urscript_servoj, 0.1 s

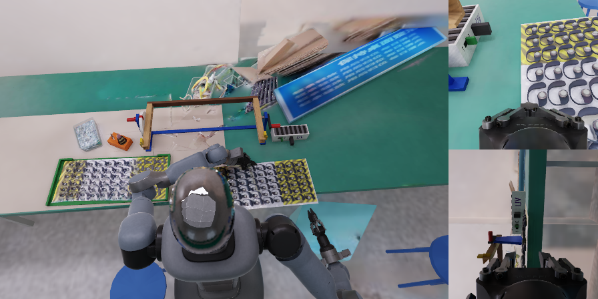R joints -114 54 39 67 109 -24 -74, 173 -484 3, 98 22 1, 1 0 -100, 38. L joints 11 -77 46 -80 -23 34 29, 443 -243 14, 11 -71 -70, -99 -3 -12, 0. Camera -116 -39 1245, 47 -3 -88, -6 -100 0
servoj([-1.9852, 0.9446, 0.6855, 1.1623, 1.9047, -0.4205, -1.2877]) # right
rq_move(162) # right
servoj([0.1929, -1.3470, 0.7955, -1.4001, -0.4030, 0.5876, 0.5048]) # left
rq_move(255) # left

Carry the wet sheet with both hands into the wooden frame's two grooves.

servoj([0.1861, -1.3401, 0.7920, -1.4186, -0.4138, 0.6094, 0.5141]) # left
